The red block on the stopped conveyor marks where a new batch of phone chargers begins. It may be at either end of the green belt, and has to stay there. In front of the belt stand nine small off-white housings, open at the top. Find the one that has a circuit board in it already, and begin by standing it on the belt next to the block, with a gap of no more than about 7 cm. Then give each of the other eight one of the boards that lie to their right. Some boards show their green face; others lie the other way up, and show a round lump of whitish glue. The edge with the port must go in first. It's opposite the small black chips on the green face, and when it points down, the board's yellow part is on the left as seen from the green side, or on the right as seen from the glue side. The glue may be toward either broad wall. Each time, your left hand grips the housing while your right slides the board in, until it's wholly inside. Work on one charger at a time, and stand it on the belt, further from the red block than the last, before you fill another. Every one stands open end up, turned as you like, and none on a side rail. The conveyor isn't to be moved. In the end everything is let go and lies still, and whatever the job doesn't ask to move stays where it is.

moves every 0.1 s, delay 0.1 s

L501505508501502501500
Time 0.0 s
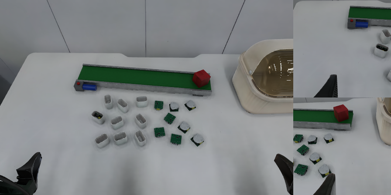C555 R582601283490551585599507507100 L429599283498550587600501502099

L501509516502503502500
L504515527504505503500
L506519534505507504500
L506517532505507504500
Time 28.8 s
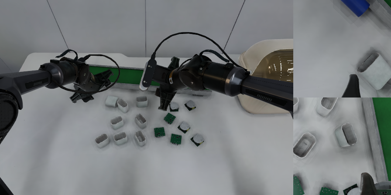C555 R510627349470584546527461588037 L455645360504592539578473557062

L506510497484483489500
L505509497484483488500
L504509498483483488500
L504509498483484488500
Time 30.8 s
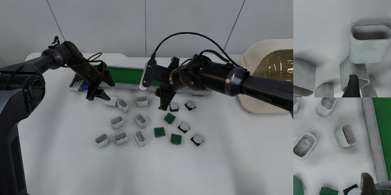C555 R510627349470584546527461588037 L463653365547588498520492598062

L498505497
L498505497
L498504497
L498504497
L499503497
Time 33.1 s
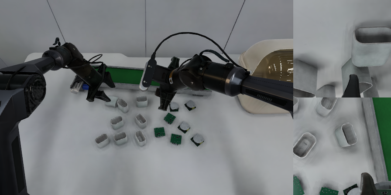C555 R510627349470584546527461588037 L464655364547588497520493598062

L503526494498504498500
L504530494498503498500
L503527496
L502521497
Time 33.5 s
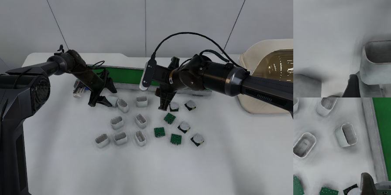C555 R510627349470584546527461588037 L465663362548587493523495597062

L501512499
L501506500
L500503500
hold
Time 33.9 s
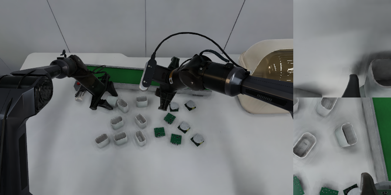C555 R510627349470584546527461588037 L465667362549587493523495597062

L500501499500501500492
L500501499500501500492
hold
hold
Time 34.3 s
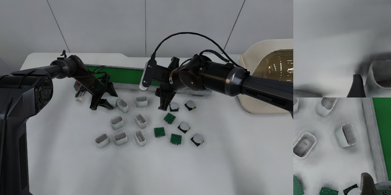C555 R510627349470584546527461588037 L465667362549587493523495597055

hold
hold
L500500500500500500460
L500500500500500500460
L500500500500500500460
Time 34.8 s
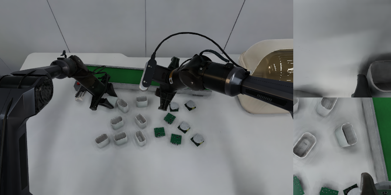C555 R510627349470584546527461588037 L465667362549587492524495597046

L500500500500500500460
L500500500500500500460
L500490500
L500480500
L499468498502501503490
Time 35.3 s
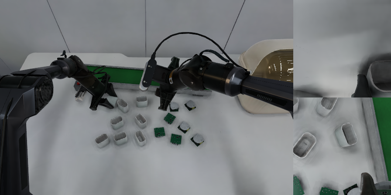C555 R510627349470584546527461588037 L465667362549587492524495597046

L498458497505503506490
L497464493509507510490
L497474488512510513490
L496484486514512514490
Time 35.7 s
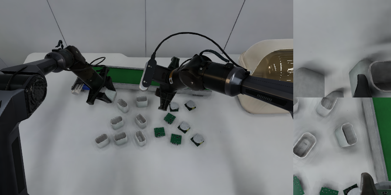C555 R510627349470584546527461588037 L464656361543590496529490595046

L495487489516513514490
L494486492517514513490
L494485492517514513490
L495485492517515513490
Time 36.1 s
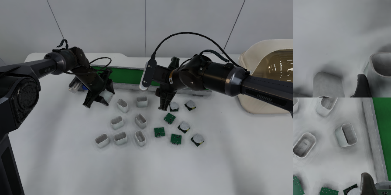C555 R510627349470584546527461588037 L463652356529595505544482588046

L495485493518515512490
L495485494518516512490
L495484495518516511490
L495484497518517511490
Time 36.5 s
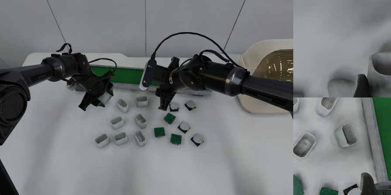C555 R510627349470584546527461588037 L462648352519597517560475576046

L495484498518517510490
L496484498518517510490
L497483499518517510490
L499483499518518509490
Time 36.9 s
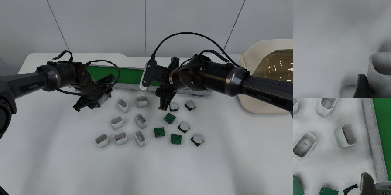C555 R510627349470584546527461588037 L460645350513594531575471559046

L500482500518518509490
R501496499503500502490 L501482499518518508490
R502492499506500503490 L502482499518518508490
R501484497511499507490 L504482499518519507490
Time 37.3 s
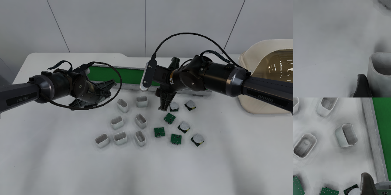C555 R510626349469583547528461588037 L459641349511589544588470538046

R500478496515497509490 L506482499518520507490
R497473491517495513490 L508482498518520507490
R494470487518493515490 L510482497518520506490
R491470483516491516490 L512482495518520506490
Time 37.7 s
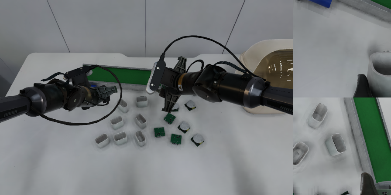C555 R511620347460571558532451581037 L460637347514582556595473514046

R489471480514489516490 L513482494517520506490
R488472476512487517490 L515482493517521505490
R489474474511486517490 L516482492517521505490
R491474474509486517490 L519482491517522504490
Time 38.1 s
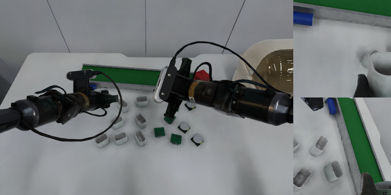C555 R508611340440552560532446578037 L463633344522573564597479490046

R492474474507486517490 L521483491516522503490
R492475472505484516490 L523483490516522502490
R491476470503482516490 L525484489515522501490
R491478469501481515490 L526484488515521501490
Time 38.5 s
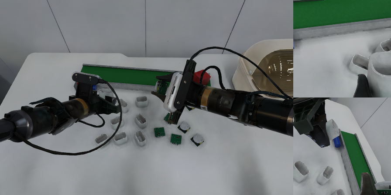C555 R505602332422534553531447579037 L469630341535564568593488465046

R491479467500480514490 L526484487515522501490
R492480467499479512490 L528484485515523501490
R493481467497479511490 L529485484514523500490
R494482468496478509490 L529486482514523500490
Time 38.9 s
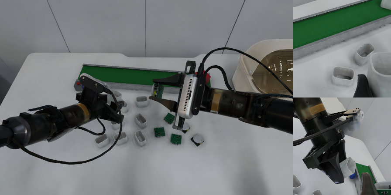C555 R503594322408520535521452585037 L476627337549555567582496443046

R495482470496478507490 L529486481513523499490
R496484472496477506490 L529487479513523498490
R498489472495477504490 L529489477512524498490
R492507476495482502490 L527491476511524498490
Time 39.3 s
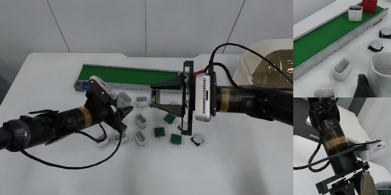C555 R502588312401512510504457590037 L485623332565546560565505425046

R485521480495487500490 L526492474510524497490
R483526488497493499490 L525493472509524496490
R484525491499497499490 L524493471508524496490
R490516496 L521493471508523495490
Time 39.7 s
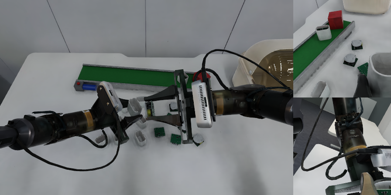C555 R498592305401511496492461592037 L494621324580539545544513411046

R494510500 L518493473507521495490
R497507502 L514493480505516495490
R497507502 L511494483504514496490
R497507502 L509494486504512496490
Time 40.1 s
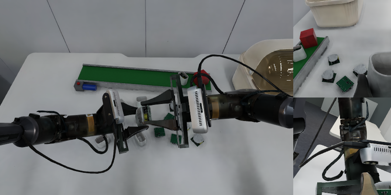C555 R497593304401510495492460591037 L499620316590533529525517405046

R498507502 L508493487503511496490
R498507502 L507493489503510496490
R498507502 L506494491502508497490
R498507502 L505495492502507497490
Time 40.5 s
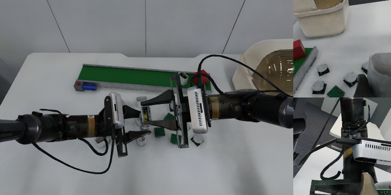C555 R497593304401510495492460591037 L501619312593530520515519403046

R498507502 L504495491502507497490
R498506502 L504495491502508496490
R498504501 L504495493502506497490
R499502501 L503495496501504498490
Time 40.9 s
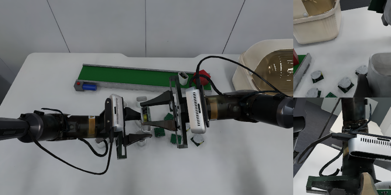C555 R497595305401511496492461592037 L502619309595527515509520403046

L502496498501502498490
L501496499
L501496499
L501496499
